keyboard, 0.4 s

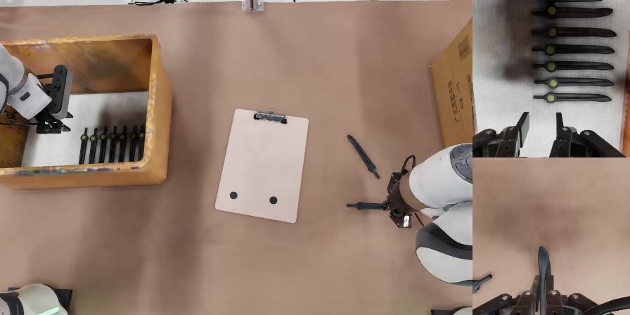R 340 811 147, 3 100 0, -4 0 -100, 12. L -503 747 371, 0 100 1, 3 1 -100, 36. Camera 853, -5 94 33, 100 6 0

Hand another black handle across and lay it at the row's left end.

R> a12 r56 w8 j1 x12 L> a4 r101 l6 z20
